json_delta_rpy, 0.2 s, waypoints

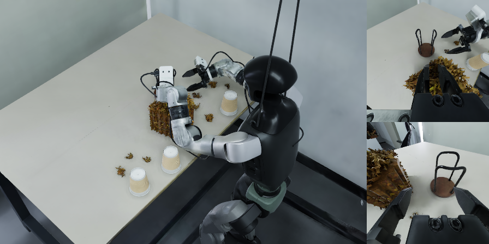R 436 -132 99, 62 70 -37, 74 -67 -3, 82. L 404 11 182, 50 -61 -62, -76 -65 3, 16. Camera -321 786 1145, 44 -52 -73, -76 -65 0

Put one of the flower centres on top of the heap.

{"right": {"position": {"x": -0.1, "y": -0.1, "z": -0.1}}, "left": {"position": {"x": 0.8, "y": -5.9, "z": -10.1}, "rotation": {"roll": 0.4, "pitch": -0.5, "yaw": 0.0}, "grip": 0.15}}
